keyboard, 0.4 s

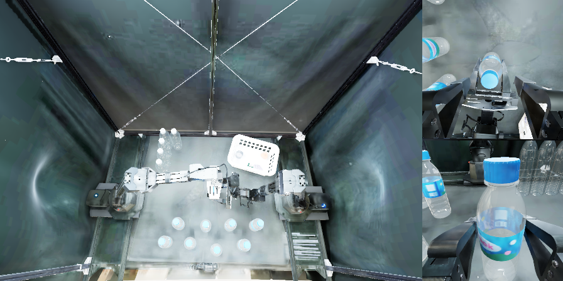R 25 1149 259, -100 5 8, 8 -2 100, 49. L 26 1048 263, 1 100 0, -1 0 100, 63. Camera 1252, 2 90 45, 100 -2 0

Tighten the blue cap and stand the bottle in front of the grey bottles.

R> a1 r1 x21 L> d1 f8 w1
